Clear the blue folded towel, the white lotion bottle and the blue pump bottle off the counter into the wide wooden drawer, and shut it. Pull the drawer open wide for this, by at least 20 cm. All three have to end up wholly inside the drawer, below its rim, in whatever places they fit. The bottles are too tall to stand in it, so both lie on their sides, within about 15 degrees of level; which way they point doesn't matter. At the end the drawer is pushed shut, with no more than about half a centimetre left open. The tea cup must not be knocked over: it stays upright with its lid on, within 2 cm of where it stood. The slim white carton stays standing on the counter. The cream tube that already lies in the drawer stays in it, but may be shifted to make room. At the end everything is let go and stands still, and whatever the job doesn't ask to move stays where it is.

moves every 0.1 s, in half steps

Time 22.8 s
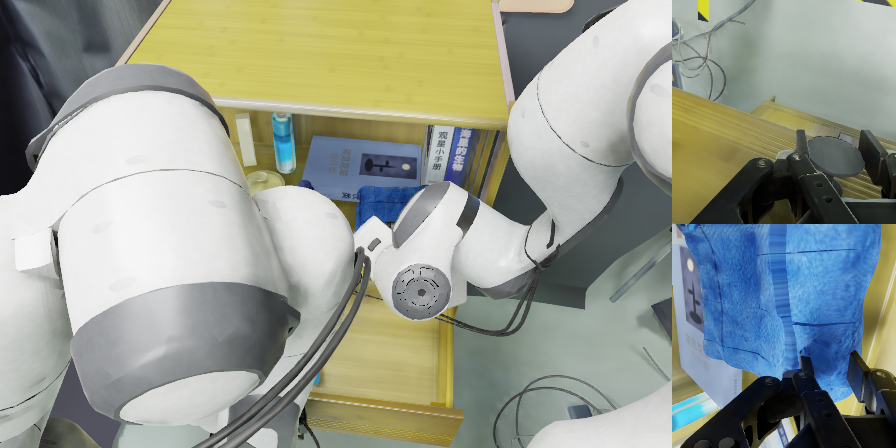C549 R522688393498571570502570429030e569545311 L480726323534593511407535493045e474557295

R498496447496510497490 L493496472496504501528
R489500420493512496490 L491496474497504504521
R486498428494508497490 L492496478498502502513e500498469
R478508424492508498490 L495486485498502500505e491490472
R477518422490508500490 L500478492499502496500
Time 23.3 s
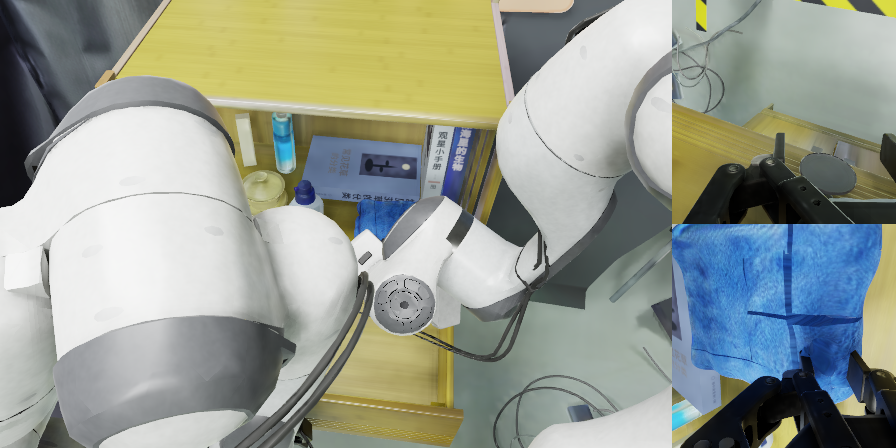C549 R520690382503576565497565424030e566544308 L479726319534594509406534494070e474556291

R473528417485510501490 L505470497500502492500
R470540415482508500490 L496444497500502492500
R468548414479504502490 L487420495500500492500
R470548425481502502490 L483414495499500494500
R473562429479500502490 L480402506503502494500
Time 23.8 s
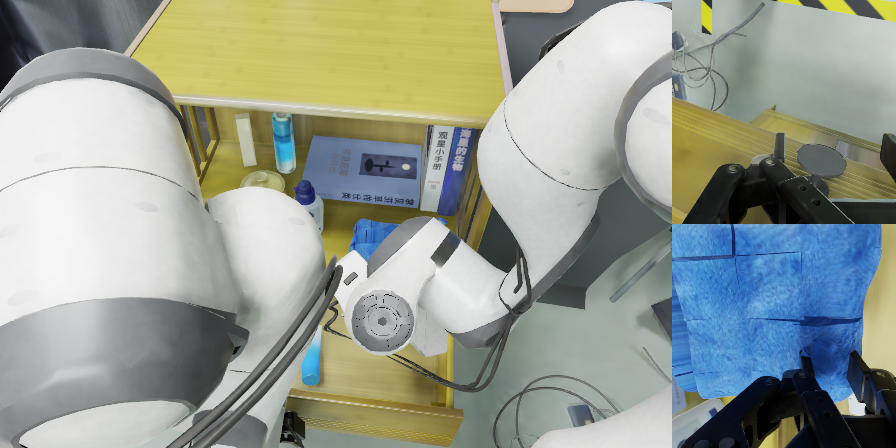C549 R516695370505581558493558419030e564544308 L476719318535593508407535494070e467550291

R475572432477498504490 L478396520505502497500
R474582434475496503490 L475390532507502497500
R480570447479498504490 L484408528505502497500
R483568462481498502490 L488414538507504495500
R482566476483498503490 L490420553509504498500
